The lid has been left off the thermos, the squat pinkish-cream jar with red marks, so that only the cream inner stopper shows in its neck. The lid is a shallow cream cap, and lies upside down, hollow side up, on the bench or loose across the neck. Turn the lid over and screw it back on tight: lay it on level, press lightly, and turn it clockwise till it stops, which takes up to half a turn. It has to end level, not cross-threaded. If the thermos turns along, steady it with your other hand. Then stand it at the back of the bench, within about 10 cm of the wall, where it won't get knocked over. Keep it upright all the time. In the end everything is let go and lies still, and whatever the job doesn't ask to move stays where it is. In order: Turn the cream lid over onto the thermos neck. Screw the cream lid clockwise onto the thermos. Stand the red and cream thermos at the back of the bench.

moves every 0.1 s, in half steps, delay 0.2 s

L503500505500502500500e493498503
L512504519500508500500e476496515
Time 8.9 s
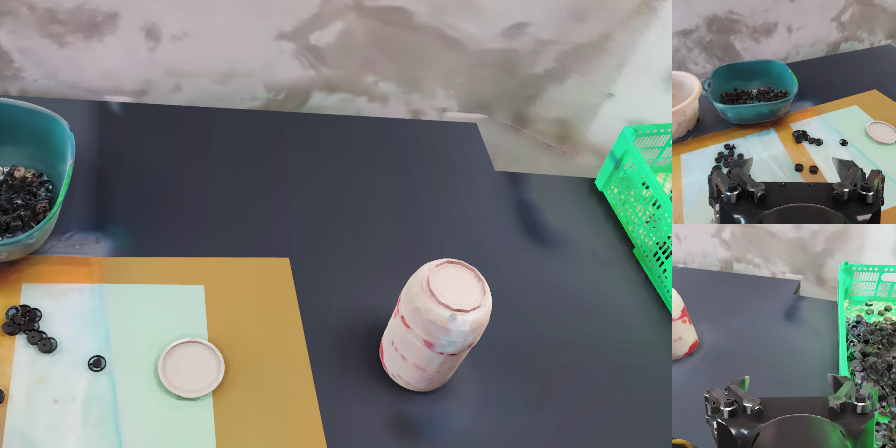C549 R649657350458559569587505549088e662624209 L432656322522558579597498474088e452620181

L527508536500518502500e452490531
L540514554500528502500e432486549
L556520565500536502500e416480568
L568526572499540504500e408474587
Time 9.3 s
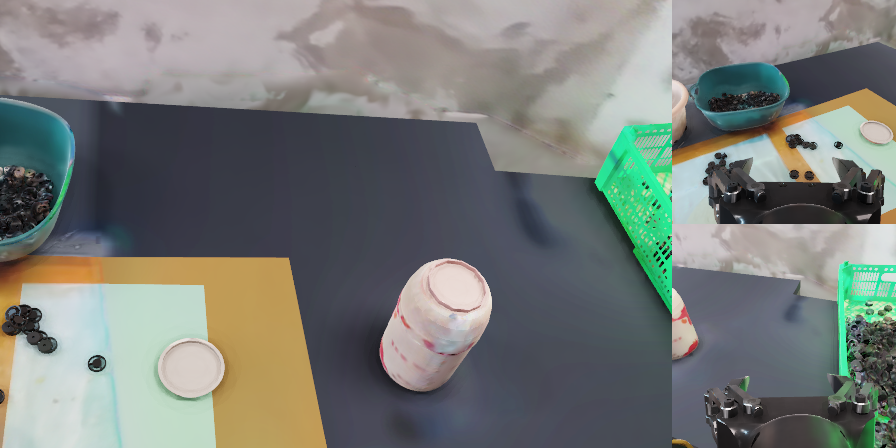C549 R649657350458559569587505549088e662624209 L436657327528558577594499466088e446618185

L581534573497544505500e404470604
L591540571494550507500e406464623
L598546566494552509500e413460639
L602550557492554509500e425456650
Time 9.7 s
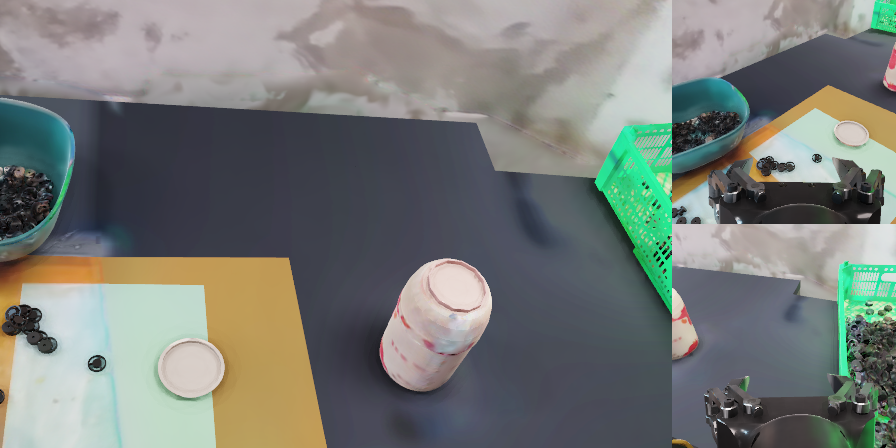C549 R649657350458559569587505549088e662624209 L454663344551560562576502436088e426612207

L603556543492554510500e442454655
L597558533491552512500e460452657
L591560522491550512500e477454655
L581560513491546512500e491456647
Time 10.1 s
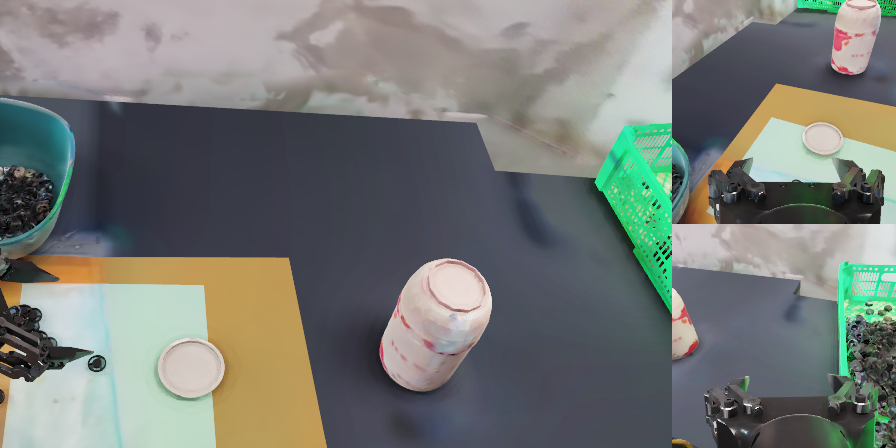C549 R649657350458559569587505549088e662624209 L472671352564566540550504414088e414604233

L564554506493542515500e504456632
L553546501493538515500e512464615
L539540498494530511500e517472594
L527530498496522509500e516480567
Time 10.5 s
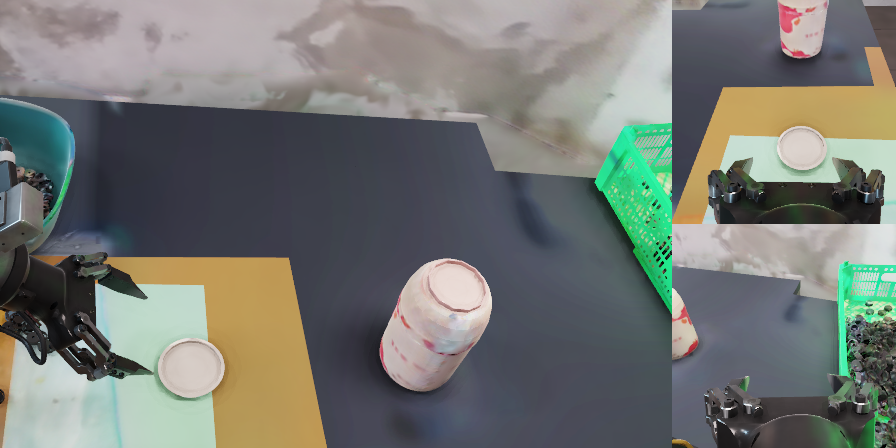C549 R649657350458559569587505549088e662624209 L490683354566574512517502401088e413595263

L513520497497512505500e510488539
L506506501e505494515
L498504500
hold
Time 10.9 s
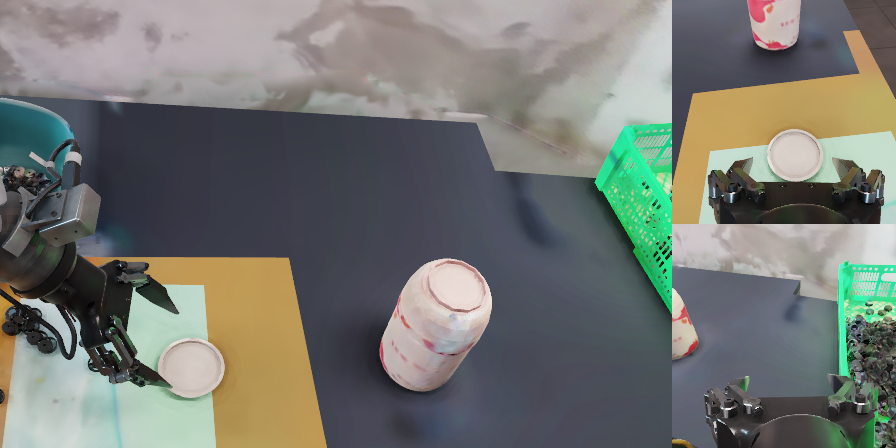C549 R649657350458559569587505549088e662624209 L494687354564577504506500400088e415592274

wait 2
L500504500
L502506498
L505510497
L505510495
L507510495
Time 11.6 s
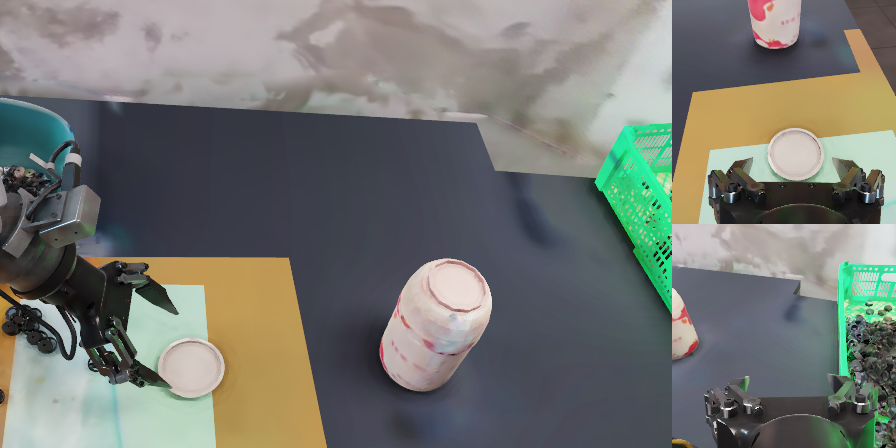C549 R649657350458559569587505549088e662624209 L494688354564577504507500400088e415592274

L507510495
L507510495
L507510495
L509510496
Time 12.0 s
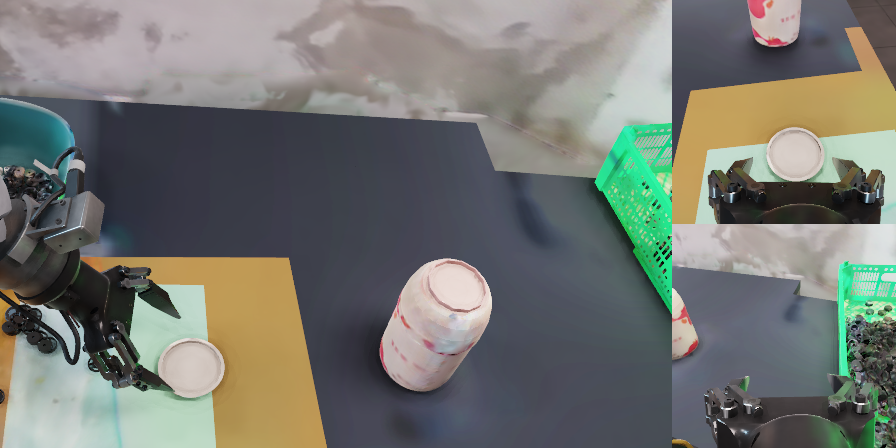C549 R649657350458559569587505549088e662624209 L495690354564577505507500400088e415592275

L509510496
L509510496
L507510495
L509510496
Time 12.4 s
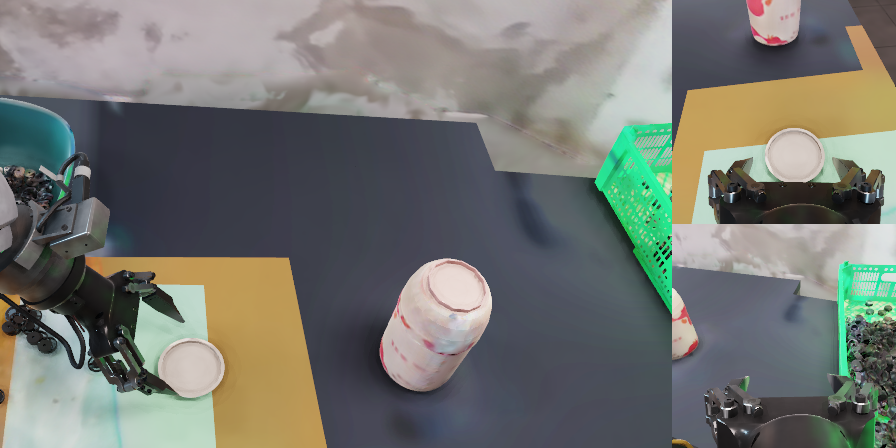C549 R649657350458559569587505549088e662624209 L496691354564577505507500400088e415592276

L509510498
L509510498
L507510497
L507510497
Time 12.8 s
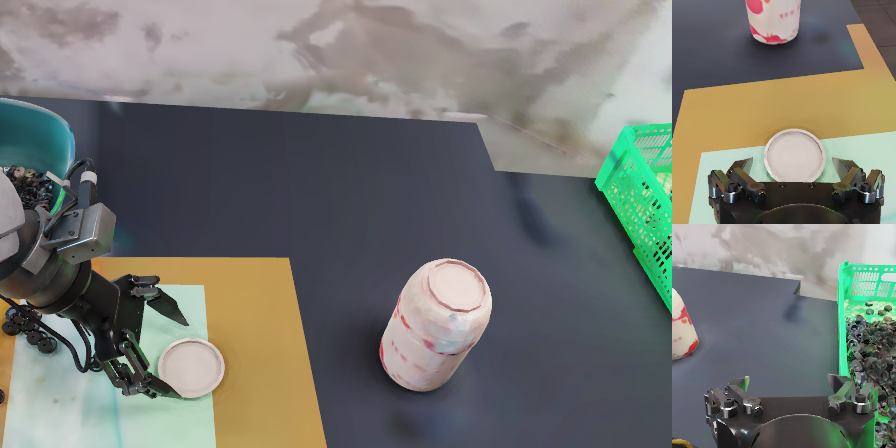C549 R649657350458559569587505549088e662624209 L498693354564577504506500400088e416593277

L509510498
L509510498
L509508496
L505506495
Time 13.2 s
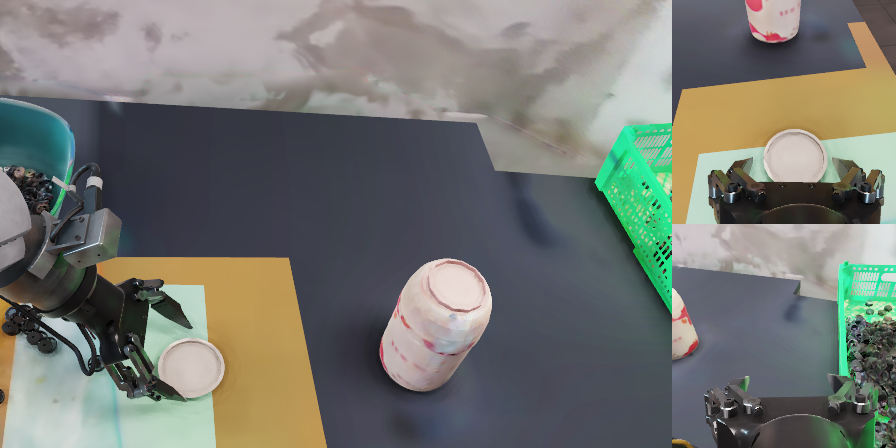C549 R649657350458559569587505549088e662624209 L499694354564577505507500400088e416593278

L505502497
L503502497
hold
hold
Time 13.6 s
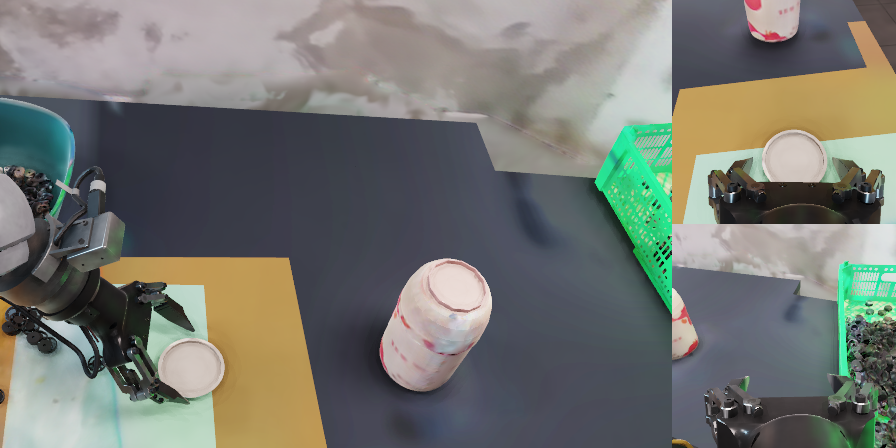C549 R649657350458559569587505549088e662624209 L499695354564577504506500400088e416593278

L502502498500500502460
L500502498500500502460
L500500498500500500460
L500500500500500500460
L500500500500500500460
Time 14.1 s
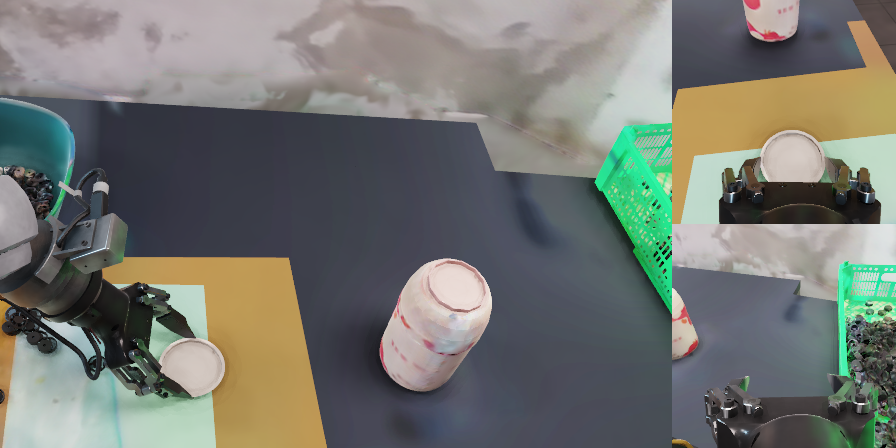C549 R649657350458559569587505549088e662624209 L500695353564577504506500400070e416593278

L500500500500500500460
L500480500
L500460500
L501466504
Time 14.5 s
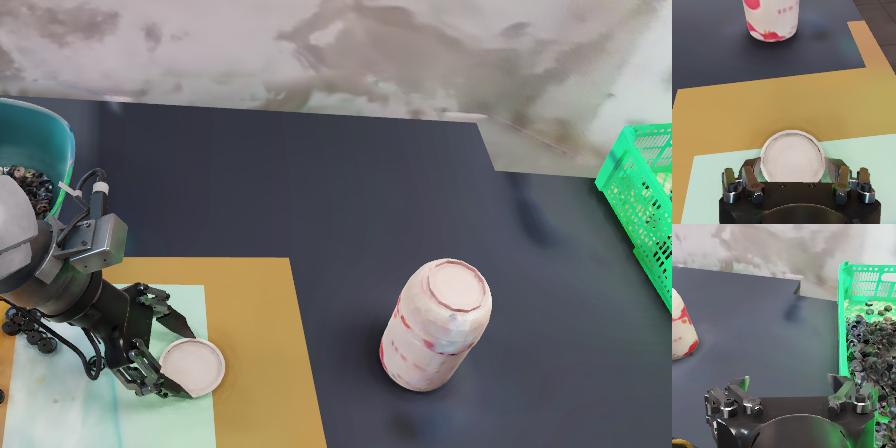C549 R649657350458559569587505549088e662624209 L499695353564577504506499400070e416593278

L501484504
hold
hold
hold
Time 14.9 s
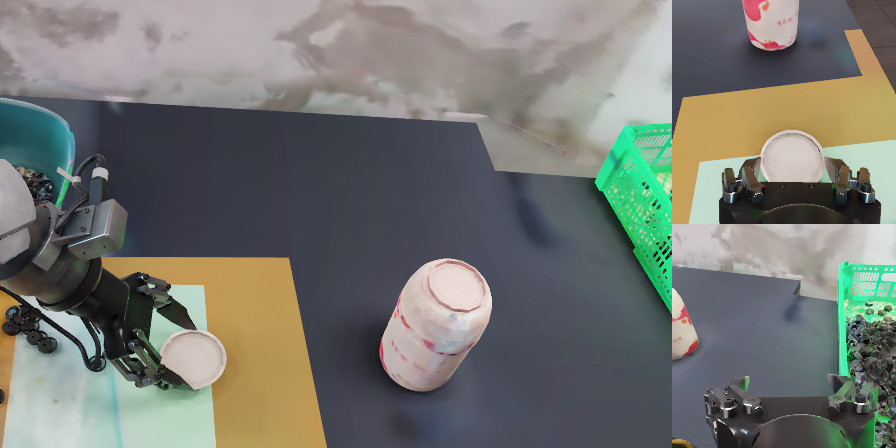C549 R649657350458559569587505549088e662624209 L499690353564577504506500400070e416592277

hold
L512492509505502497490e502502502
L545472530517506487490e500508508
L589442552534510475490e501518515
L627406564547514463490e502526519
L652364561554514450490e503534523
L657324550556512440490e505540524
